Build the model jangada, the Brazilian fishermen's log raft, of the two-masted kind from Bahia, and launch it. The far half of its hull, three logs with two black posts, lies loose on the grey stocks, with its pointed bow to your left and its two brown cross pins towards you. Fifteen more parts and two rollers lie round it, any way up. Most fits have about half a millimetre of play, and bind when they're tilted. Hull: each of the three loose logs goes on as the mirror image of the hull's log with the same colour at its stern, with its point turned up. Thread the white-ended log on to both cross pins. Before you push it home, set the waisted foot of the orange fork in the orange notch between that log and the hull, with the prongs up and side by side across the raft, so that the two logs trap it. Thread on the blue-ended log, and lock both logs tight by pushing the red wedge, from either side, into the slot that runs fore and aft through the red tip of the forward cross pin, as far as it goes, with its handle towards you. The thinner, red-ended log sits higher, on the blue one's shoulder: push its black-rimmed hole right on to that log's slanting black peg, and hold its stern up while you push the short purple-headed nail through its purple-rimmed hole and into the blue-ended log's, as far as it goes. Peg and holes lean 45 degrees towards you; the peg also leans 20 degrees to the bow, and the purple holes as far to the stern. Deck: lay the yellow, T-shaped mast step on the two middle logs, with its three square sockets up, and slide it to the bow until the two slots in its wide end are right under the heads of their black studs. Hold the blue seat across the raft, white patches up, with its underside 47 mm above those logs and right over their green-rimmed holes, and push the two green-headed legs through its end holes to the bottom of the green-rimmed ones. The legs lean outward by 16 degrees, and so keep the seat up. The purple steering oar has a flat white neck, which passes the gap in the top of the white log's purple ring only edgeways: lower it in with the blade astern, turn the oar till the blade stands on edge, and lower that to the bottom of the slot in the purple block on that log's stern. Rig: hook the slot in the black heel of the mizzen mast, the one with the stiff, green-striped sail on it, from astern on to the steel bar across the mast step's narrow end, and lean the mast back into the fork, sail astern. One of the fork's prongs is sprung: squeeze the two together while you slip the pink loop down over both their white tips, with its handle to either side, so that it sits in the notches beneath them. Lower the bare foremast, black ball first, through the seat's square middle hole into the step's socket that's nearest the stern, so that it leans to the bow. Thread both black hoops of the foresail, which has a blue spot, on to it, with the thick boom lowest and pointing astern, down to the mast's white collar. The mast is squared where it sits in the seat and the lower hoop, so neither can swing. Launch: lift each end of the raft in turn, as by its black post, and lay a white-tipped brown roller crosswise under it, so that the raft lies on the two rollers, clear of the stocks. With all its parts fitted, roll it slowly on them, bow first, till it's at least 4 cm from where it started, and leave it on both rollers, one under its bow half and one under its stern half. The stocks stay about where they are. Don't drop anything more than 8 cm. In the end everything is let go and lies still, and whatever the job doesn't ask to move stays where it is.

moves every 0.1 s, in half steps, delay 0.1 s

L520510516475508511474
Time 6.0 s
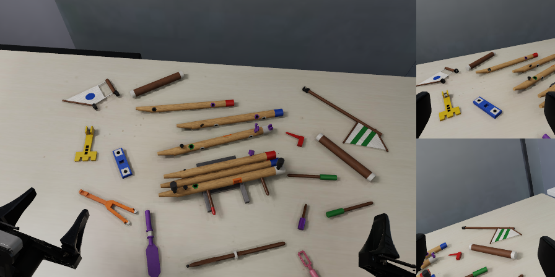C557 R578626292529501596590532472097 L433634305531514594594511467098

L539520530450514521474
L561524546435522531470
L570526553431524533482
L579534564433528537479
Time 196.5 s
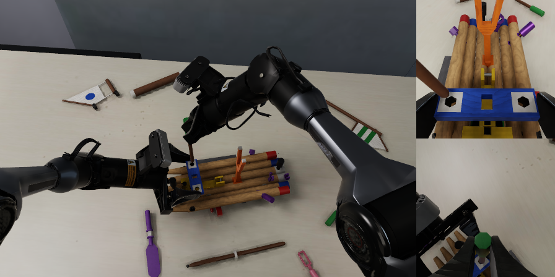C557 R487636347438576517549521585012 L491661332585549517520500402083

R498506496
R498506496
R498508496
R499510494
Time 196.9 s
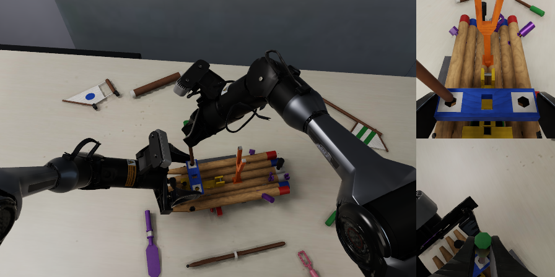C557 R487637346438576517549521585012 L491661332585549517520500402083

R499512494
R500510496
R500506498
hold
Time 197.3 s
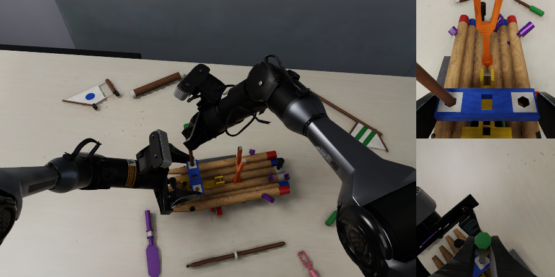C557 R487639346438576517549521585012 L491661332585549517520500402083

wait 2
R500506498
R500512496
R502516496
R502516496
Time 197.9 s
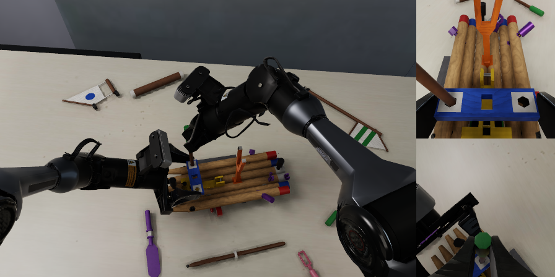C557 R487640345438576517548521585012 L491661332585549517520500402083

R502510496
R502510496
R502512496
R501516494
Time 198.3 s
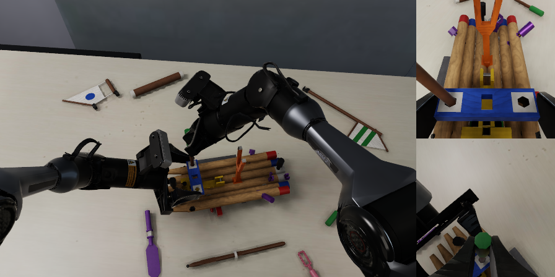C557 R487642344438576517548521585012 L491661332585549517520500402083

R501518494
R502512496
R502512496
R502514496
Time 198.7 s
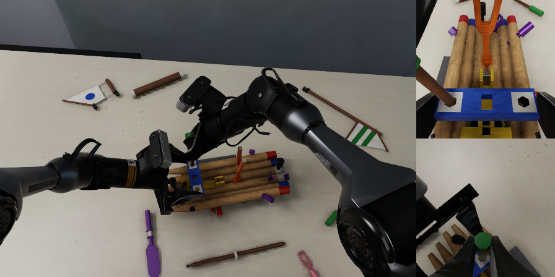C557 R487644344437576517548521585012 L491661332585549517520500402083

R501516494
R501518494
R500512496
R500512496
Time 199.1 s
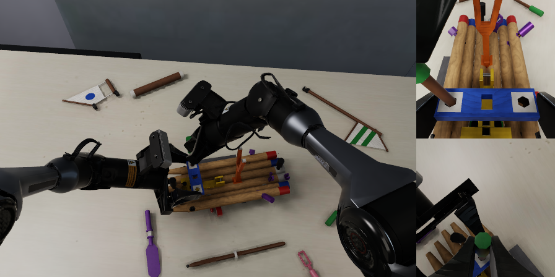C557 R488647343437576517548521585012 L491661332585549517520500402083

R499514494
R501518494
R501518494
R500512496
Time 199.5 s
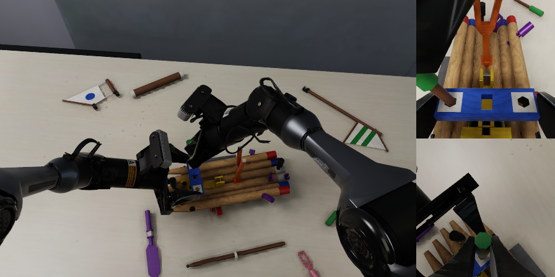C557 R488649342438576517548521585012 L491661332585549517519500402083

R500508496
R500504498
hold
hold
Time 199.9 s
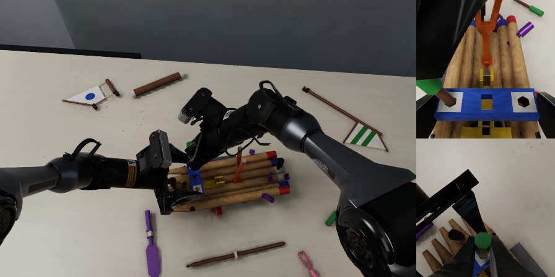C557 R488650342437576517548520585012 L491661332585549517519500402083

hold
R500506498500502500490
R502510496
R502514496
R502512496
R502512496502500502490
